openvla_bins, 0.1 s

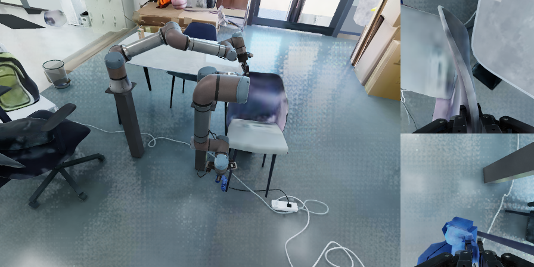R 135 266 1457, 8 39 92, 29 -89 35, 9. L 367 -451 1711, 33 87 36, -8 -35 93, 14. Camera 1634, 4 -71 -71

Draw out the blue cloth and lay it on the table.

129 112 119 129 128 128 0 128 128 128 128 128 128 0
